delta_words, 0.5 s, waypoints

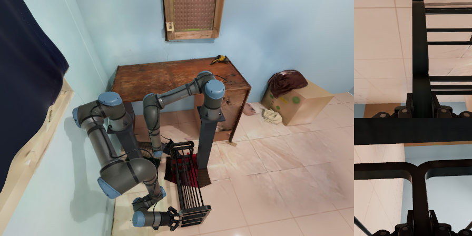R 2 1229 686, 87 1 -50, 0 -100 -2, 20. L -14 1194 219, 78 61 13, -15 -2 99, 23. Camera 1555, -2 72 69, 100 3 0

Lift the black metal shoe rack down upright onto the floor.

R down 4 near 1 close 20 L right 1 down 5 away 3 tipaway 0 close 23
